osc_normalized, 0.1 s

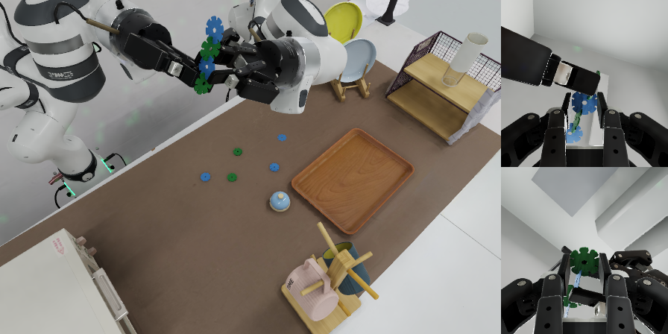R 557 -200 643, 100 6 7, 0 72 -70, 32. L 566 -183 661, 3 -89 45, 96 -11 -27, 32. Camera 877 -376 957, -42 36 -83, 65 76 -1

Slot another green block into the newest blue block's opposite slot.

[0.000, 0.000, 0.000, -0.040, 0.003, 0.000, 0.99, -0.005, -0.004, -0.007, 0.000, 0.000, 0.000, 0.99]
